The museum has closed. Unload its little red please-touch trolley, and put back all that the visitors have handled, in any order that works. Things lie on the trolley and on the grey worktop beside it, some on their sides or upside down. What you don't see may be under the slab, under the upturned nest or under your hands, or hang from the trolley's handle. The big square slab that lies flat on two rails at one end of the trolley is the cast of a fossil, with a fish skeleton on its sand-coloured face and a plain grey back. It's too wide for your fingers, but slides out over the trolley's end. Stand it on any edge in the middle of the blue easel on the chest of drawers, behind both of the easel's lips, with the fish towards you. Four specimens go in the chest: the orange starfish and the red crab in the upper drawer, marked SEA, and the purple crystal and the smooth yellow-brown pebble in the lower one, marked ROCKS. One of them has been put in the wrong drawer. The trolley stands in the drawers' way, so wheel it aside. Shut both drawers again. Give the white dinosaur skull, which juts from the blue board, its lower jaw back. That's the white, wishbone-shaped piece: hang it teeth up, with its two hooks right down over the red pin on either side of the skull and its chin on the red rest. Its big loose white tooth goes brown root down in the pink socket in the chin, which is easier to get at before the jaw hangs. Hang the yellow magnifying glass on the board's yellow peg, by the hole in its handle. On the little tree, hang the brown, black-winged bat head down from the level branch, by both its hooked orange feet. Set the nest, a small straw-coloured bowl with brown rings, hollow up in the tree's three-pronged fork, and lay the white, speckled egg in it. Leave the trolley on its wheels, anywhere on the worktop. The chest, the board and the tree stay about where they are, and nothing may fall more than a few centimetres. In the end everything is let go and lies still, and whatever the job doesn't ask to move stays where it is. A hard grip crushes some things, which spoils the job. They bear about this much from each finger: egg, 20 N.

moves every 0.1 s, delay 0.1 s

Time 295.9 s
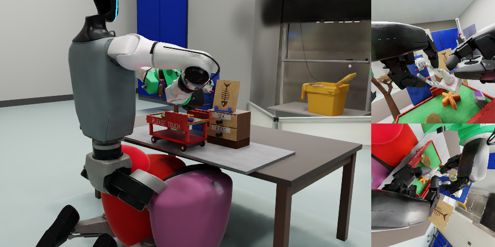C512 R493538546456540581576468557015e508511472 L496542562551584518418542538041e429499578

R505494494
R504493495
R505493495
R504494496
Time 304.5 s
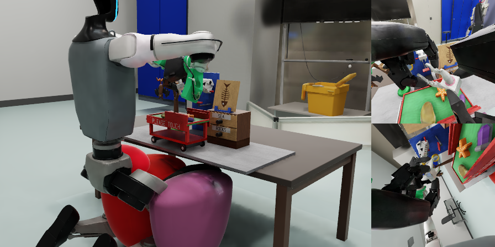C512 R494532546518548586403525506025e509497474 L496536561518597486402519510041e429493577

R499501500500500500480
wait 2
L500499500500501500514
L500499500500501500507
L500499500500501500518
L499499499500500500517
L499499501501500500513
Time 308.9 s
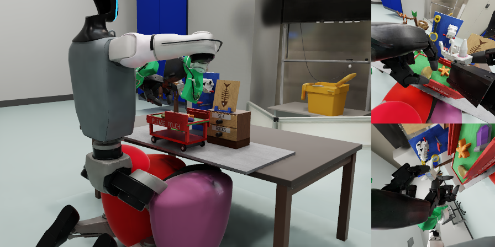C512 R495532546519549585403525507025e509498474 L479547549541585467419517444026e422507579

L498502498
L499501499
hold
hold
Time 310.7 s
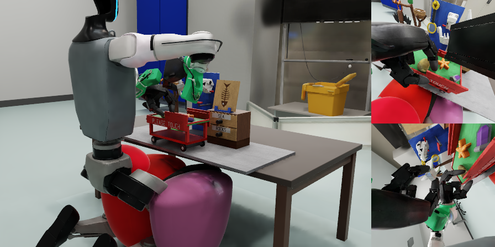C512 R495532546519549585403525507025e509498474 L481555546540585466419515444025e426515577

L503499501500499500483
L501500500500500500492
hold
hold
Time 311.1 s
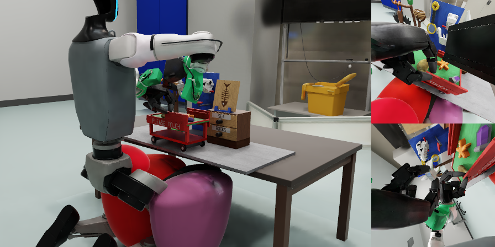C512 R495532546519549585403525507025e509498474 L482554546540585466419516444006e426515577

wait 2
L496500504
L491500509
L485500516
L481501519
L478501523
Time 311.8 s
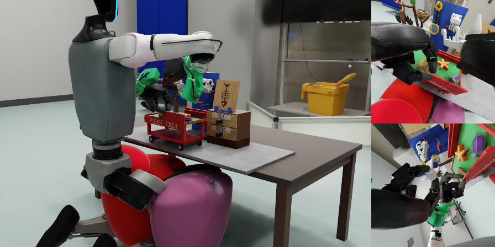C512 R495532546519549585403525507025e509498474 L478554549540585465419515444005e421513578

L476501525
L474501528
L474501528
L474501528
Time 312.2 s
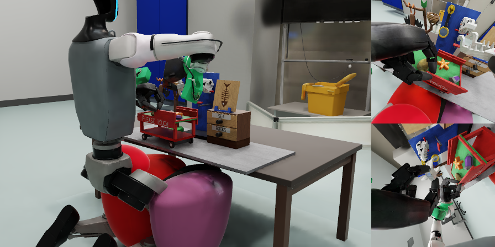C512 R495532546519549585403525507025e509498474 L471554556540585465419515444004e410508579

L474501528
L483501518
L485501516
L485501516
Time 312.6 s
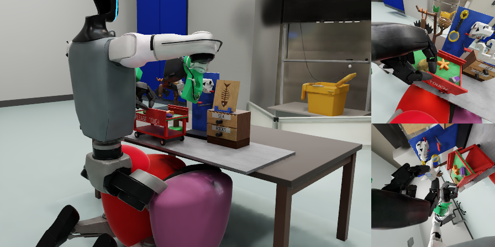C512 R495532546519549585403525507025e509498474 L462554565540585465418515444004e400502576

L484501517
L486501517
L488501514
L489501512
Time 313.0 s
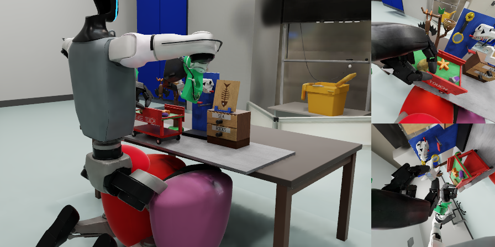C512 R495532546519549585403525507025e509498474 L458554570540584464418516445004e396500575

L490501511
L491501511
L491501510
L491501510
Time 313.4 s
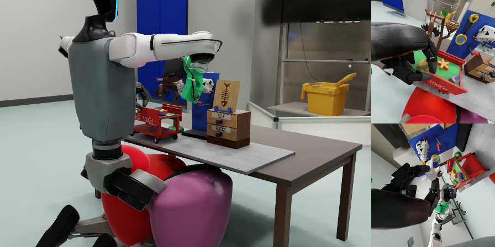C512 R495532546519549585403525507025e509498474 L456554572540584464418516445004e394498574

L491501510
L493501508
L495501506
L496501504
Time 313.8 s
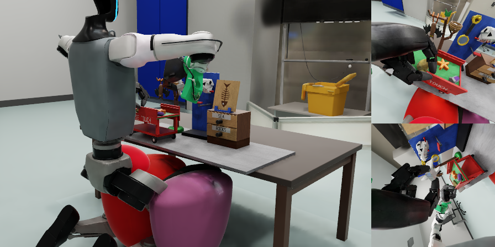C512 R495532546519549585403525507025e509498474 L454554574540584464418516445004e393498573

L497501504
L497501504
L496501505
L497501504
L498501503
L499501502
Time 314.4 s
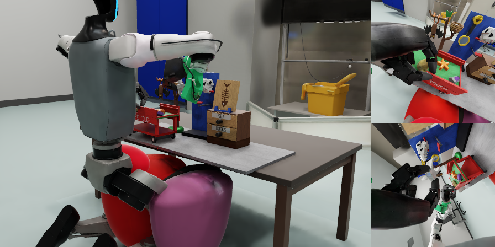C512 R495532546519549585403525507025e509498474 L454554574540584465418516445004e393497573

L499501502
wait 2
L499500501501500501514
L498500501501500501513
L498499502501500501521
L499498499500501501518
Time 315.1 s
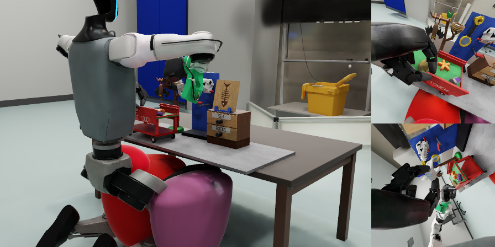C512 R495532546519549585403525507025e509498474 L453554575540585467419517444007e393497573

L501498497499501500515
L503498494498502499511
L503489494497502499508
L502481495497502499507
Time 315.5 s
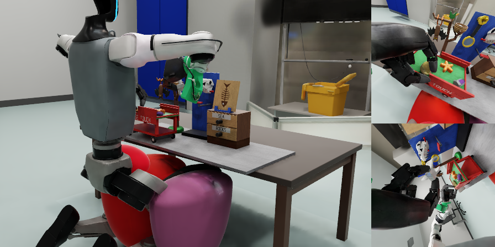C512 R495532546519549585403525507025e509498474 L452555577539587469420516443016e393497573

L502475495497502499506
L502474494497503498505
L503482493497503498505
L504491493497503498505
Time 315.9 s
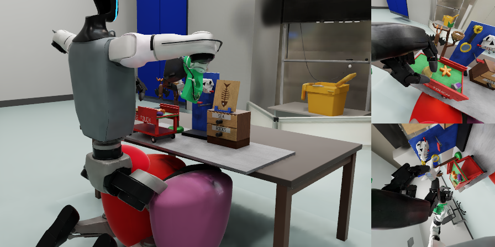C512 R494532546519549585403525507025e509498474 L451547578539587470420516443018e390492570

L505496492497503498505
L505496493498502498505
L505496493498502498505
L504497494498502498500
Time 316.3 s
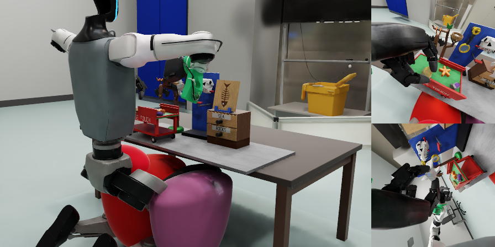C512 R494532546519549585403525507025e509498474 L451546577539586468419516443019e389492569

L503498496
L502498497
L501500498
hold
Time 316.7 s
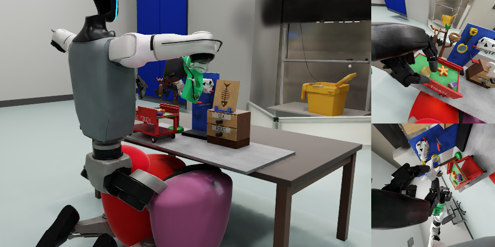C512 R494532546519549585403525507025e509498474 L452546576540586467419516444019e389492569

hold
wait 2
R498507504505504502490
R496515508510509503490
R496521513514512503490
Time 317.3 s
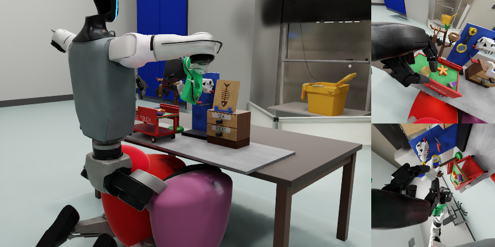C512 R494534546521547586403523511025e509500474 L452546576540585467419516444019e389492569

R497521516515512501490
R498521516515512501490
R501521516516513500490
R501518515516513499490
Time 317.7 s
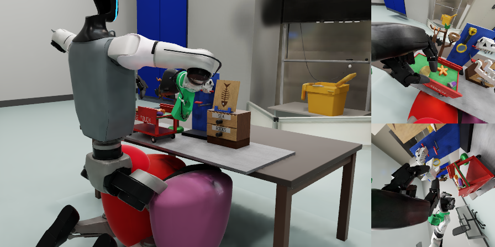C512 R493542552532534588405516529025e508510476 L452546576540585467419516444019e390492569

R501515515516513498490
R501511515516512496490
R501509514516511496490
R503506514517511495490
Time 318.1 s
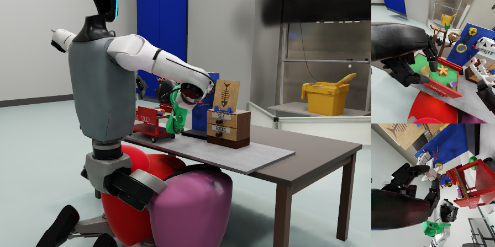C512 R493548557547517587412510546025e505522480 L452546576540585467419516444019e390492569

R504504513516510496490
R504501509512507496490e493509517
R505500505508505497490e498501515
R503504502505502498490
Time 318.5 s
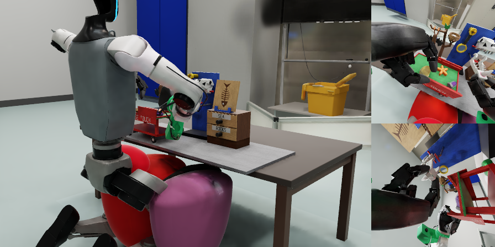C512 R496549562557500582418505557025e501529485 L452546576540585467419516444019e390492569

R503506503504502500490
R503504504504501500490
R503504504503501500490
R503503504504502500490e497501512
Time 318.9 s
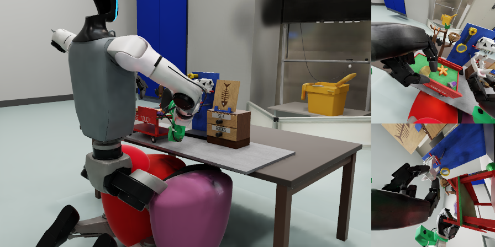C512 R498550563560495580420504560025e500530488 L452546576540585467419516444019e390492569

R502502503503501500490e499498512
R498504500
R497504498
R494502500
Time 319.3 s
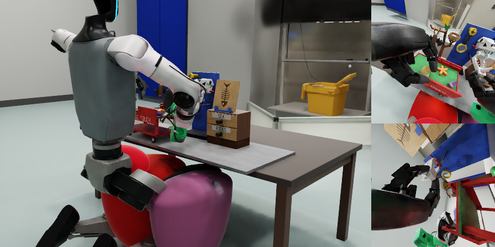C512 R500550564562493578422502562025e500530491 L452546576540585467419516444019e390492569

R494501500
R494501500
R494501500
R496501500
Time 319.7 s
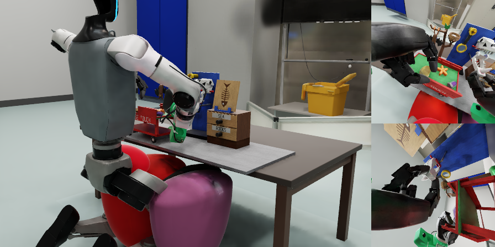C512 R500551564562493578422502562025e500530491 L452546576540585467419516444019e390492569

R497500500
R498500500
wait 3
R502498504501501500490
R505496508
R509495509
R512495509
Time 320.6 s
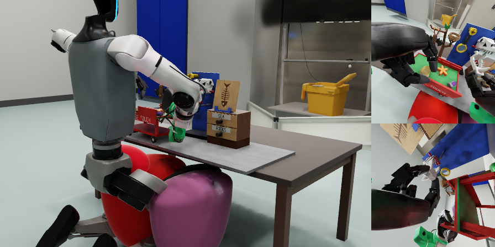C512 R498550566560492580420502560025e499530492 L452546576540585467419516444019e390492569

R512495508
R512494509
R512494510
R513495510
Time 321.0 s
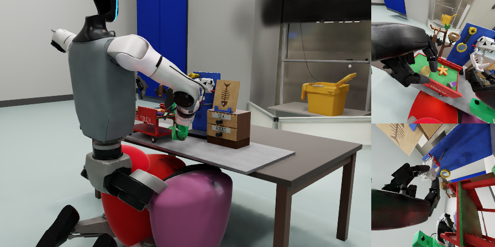C512 R501549568560493580420502560025e499529494 L452546576540585467419516444019e390492569

R510496507
R510496506
R510497506
R510496507
